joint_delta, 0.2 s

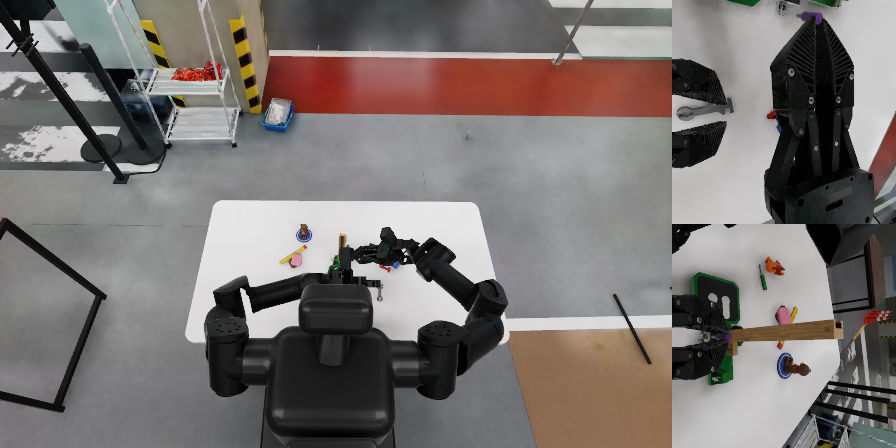R joints -47 -47 68 -81 -42 7 39, 501 -76 88, 21 82 -53, 96 -27 -5, 7. L joints -44 23 -79 -95 106 15 39, 401 -157 50, 35 -61 -71, -25 -79 55, 21. Camera -189 -4 1384, 54 0 -84, 1 -100 1

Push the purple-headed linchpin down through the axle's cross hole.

R503520496539483491523493 L500500500500501500501501
